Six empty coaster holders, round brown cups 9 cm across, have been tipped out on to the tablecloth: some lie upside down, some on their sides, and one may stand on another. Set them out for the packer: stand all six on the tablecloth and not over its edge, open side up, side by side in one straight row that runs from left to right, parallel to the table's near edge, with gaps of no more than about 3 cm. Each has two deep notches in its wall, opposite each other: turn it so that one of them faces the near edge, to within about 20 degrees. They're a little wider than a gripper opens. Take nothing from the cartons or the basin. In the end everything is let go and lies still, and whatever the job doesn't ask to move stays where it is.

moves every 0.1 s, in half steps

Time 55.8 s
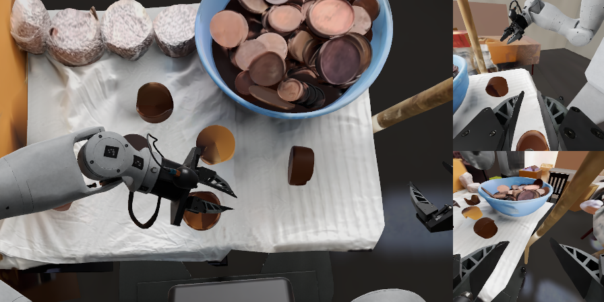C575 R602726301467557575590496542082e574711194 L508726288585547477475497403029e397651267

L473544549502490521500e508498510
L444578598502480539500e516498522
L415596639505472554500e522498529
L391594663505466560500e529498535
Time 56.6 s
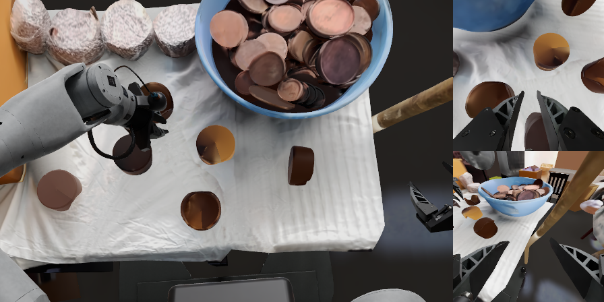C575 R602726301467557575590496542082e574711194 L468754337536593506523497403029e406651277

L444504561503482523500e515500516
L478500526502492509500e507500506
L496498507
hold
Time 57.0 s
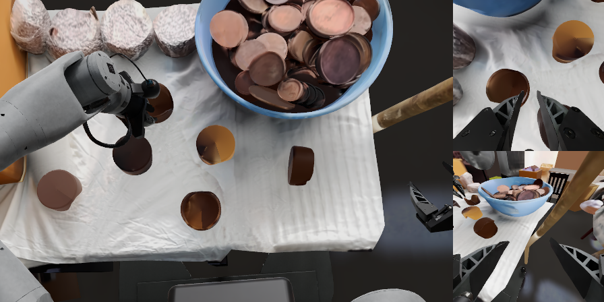C575 R602726301467557575590496542082e574711194 L463754343529595509529500404029e408651279

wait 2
L506512501
L512524503
L514536501
L516538503
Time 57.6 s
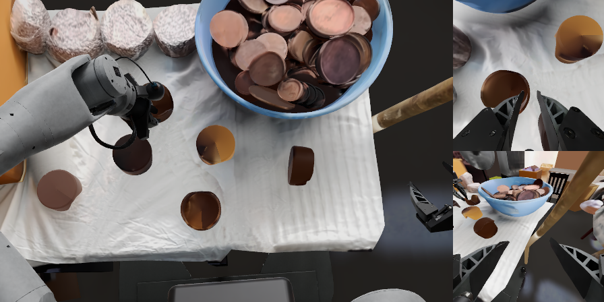C575 R602726301467557575590496542082e574711194 L464759343529595509529500404029e409653281

L512528503
L508516502
L503506503500500498471
L502502502500500498471
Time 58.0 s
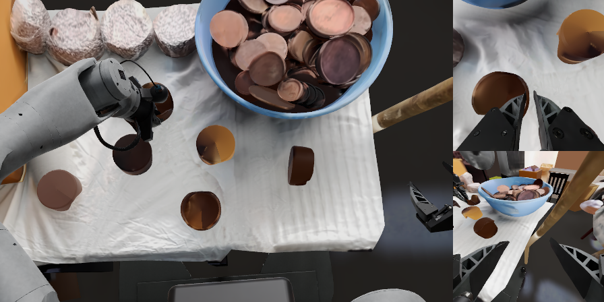C575 R602726301467557575590496542082e574711194 L466762343529595509529500404011e411655282

L502500502500500498484
L502500502500500500495
L500500500500500500495
L500500500500500500495
L506470499
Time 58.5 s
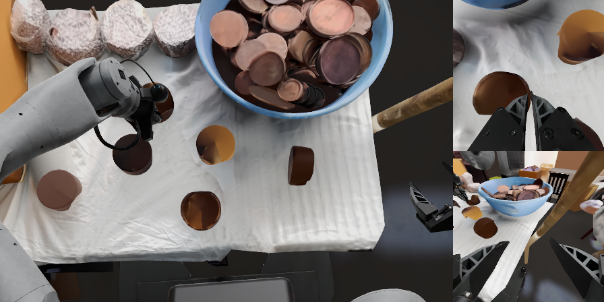C575 R602726301467557575590496542082e574711194 L466762343529595508529500404006e411655282

L511440498
L534430501
L553442501
L564452496
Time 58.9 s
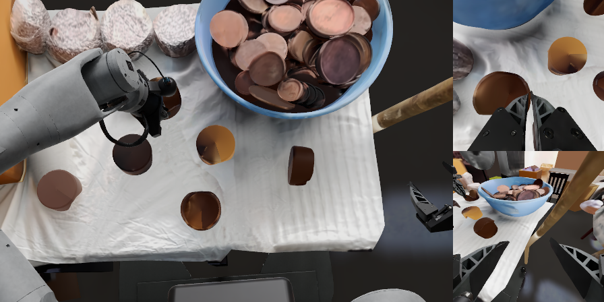C575 R602726301467557575590496542082e574711194 L473751342529595508530499405006e410651282

L567452494
L541470499489460496495
L516488501475416491495
L499502496468400489495
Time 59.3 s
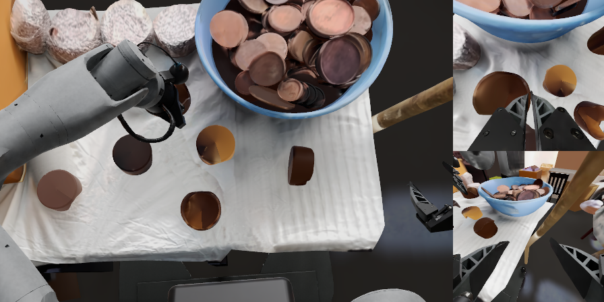C575 R602726301467557575590496542082e574711194 L480746343529595510563489423006e411653282

L500506492468400489495e491522492
L502504492479438493495e500496500
L495502497488468499495
L496500499498494502495
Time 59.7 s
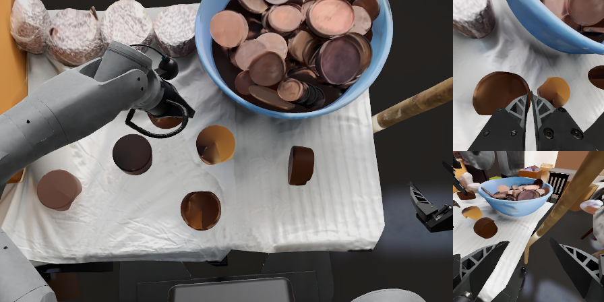C575 R602726301467557575590496542082e574711194 L480746342530595509585478452006e410656281

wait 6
L502498502e500500500
L509498504506498499495e498500500
L519498506511496498495e497498497
L526496502513494497495e497498497
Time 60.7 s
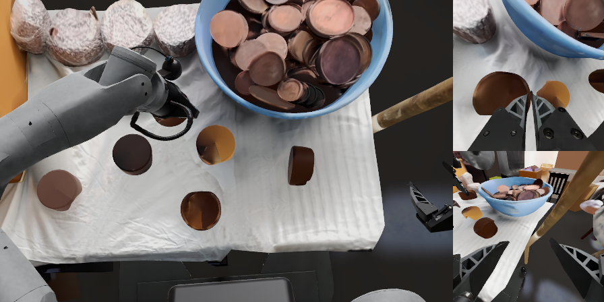C575 R602726301467557575590496542082e574711194 L482746343530594515586480453006e410656281

L528494504515490495495e495498495
L531492499517486496495e493498494
L530490494517480496495e493498494
L528488484515478495495e493498494
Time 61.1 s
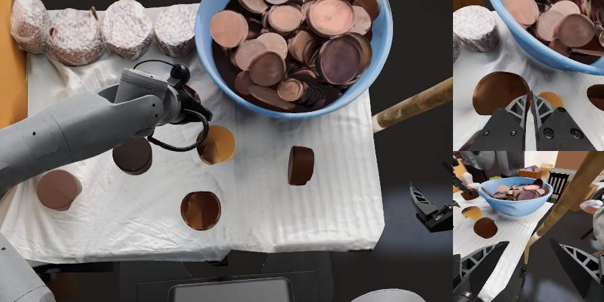C575 R602726301467557575590496542082e574711194 L489744344530590531591483461006e409655280

L518488475513474497495e493498494
L510490463511470498495e493498494
L498492451506466499495e493498494
L489494436500464500495e491498492
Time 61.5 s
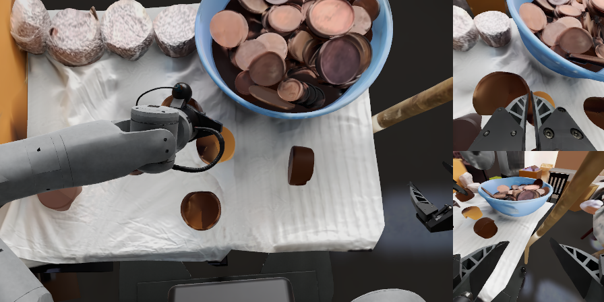C575 R602726301467557575590496542082e574711194 L489741336522587544597484483006e407655279

L477496425495462503495e491496492
L468500413493462505495e491496492
L462502404489462506495e491496492
L457504397486464507495e493498492
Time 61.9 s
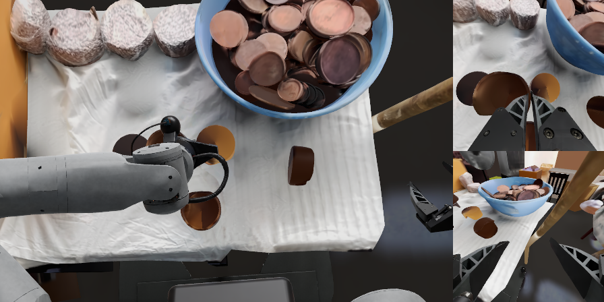C575 R602726301467557575590496542082e574711194 L482741319505590543598488513006e406654277

L457502397484468509495e493498494
L459504397482472508495e493498494
L463500408484476509495e495498495
L466500421486480507495e497500495
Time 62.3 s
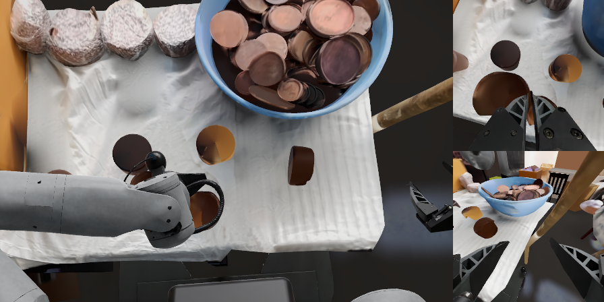C575 R602726301467557575590496542082e574711194 L474742300492594533594496534006e405654277

L476498440490486506495e497500497
L483500464493492505495e498500498
L495500485e500500500
L499500496
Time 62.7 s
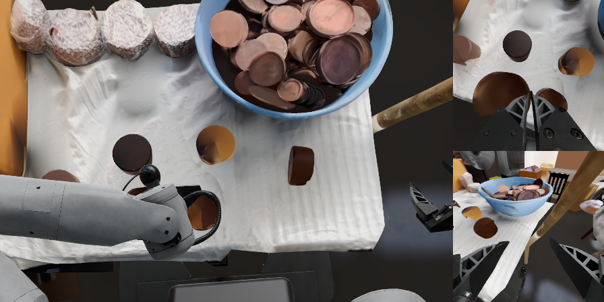C575 R602726301467557575590496542082e574711194 L471741293488595529592500539006e404654276

hold
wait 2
L500530498
L500560498501502496495
L497564493
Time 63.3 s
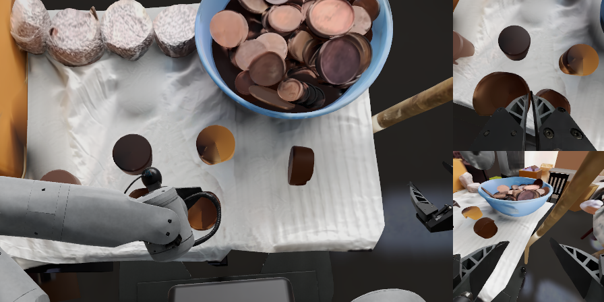C575 R602726301467557575590496542082e574711194 L471748294490595530593498538006e405657277

L496566491496502499495e514512511
L499572496498502498495e517514516
L497562497
L497538497
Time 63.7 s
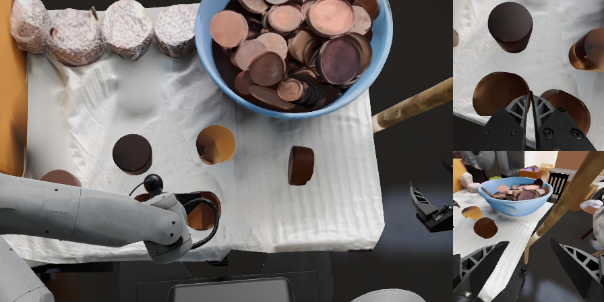C575 R602726301467557575590496542082e574711194 L471760293491595529593497537006e407660278

L498522498
L500510500500502500514
L500506498500502500514
L502504500500502500511
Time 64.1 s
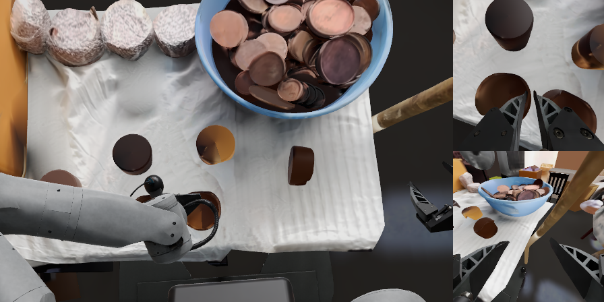C575 R602726301467557575590496542082e574711194 L471761293491595529593497537017e408661278

L500502500
hold
hold
hold
L500468498
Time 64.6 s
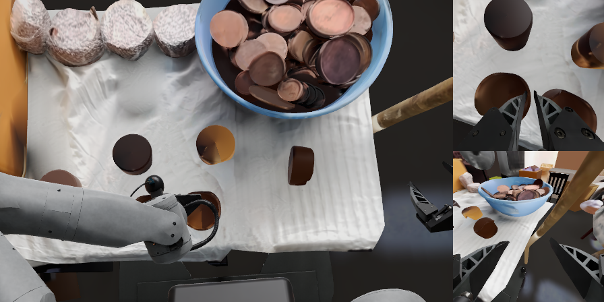C575 R602726301467557575590496542082e574711194 L471761292491595528593498536018e407660278

L501434496
L504432501
L503450507
L499454504500498498540
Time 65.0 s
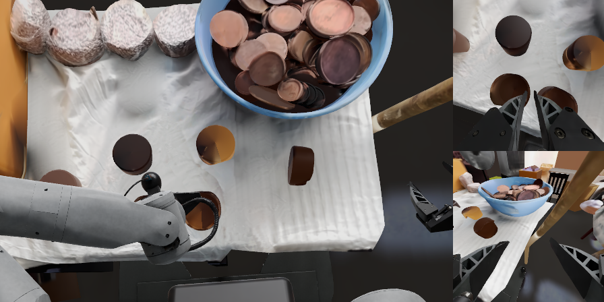C575 R602726301467557575590496542082e574711194 L471750292491596528593498536024e405655277

L500450502500498498540e495454495
L501466504502500500537e502462502
L500484508504502501518
L500496500500500500507
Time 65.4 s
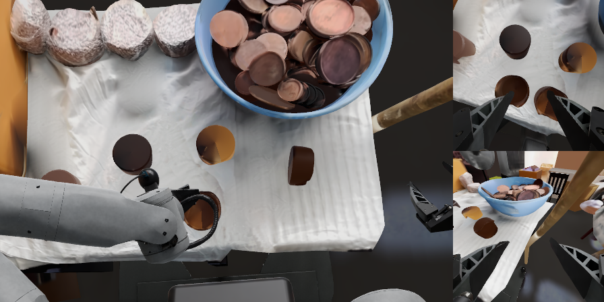C575 R602726301467557575590496542082e574711194 L471745292492595529593497537067e405650277

hold
hold
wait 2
L505500505500502500500e505500505
L514504519502506502500e520500519
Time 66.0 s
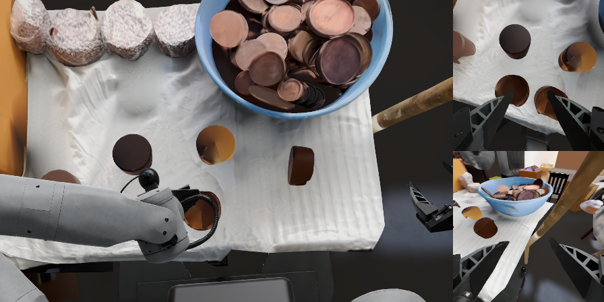C575 R602726301467557575590496542082e574711194 L471745293492596528593498536067e406650278

L534506540503512507500e541500538
L557506557505518507500e564502553
L580506564505522507500e583504559
L605502564503524507500e601506561
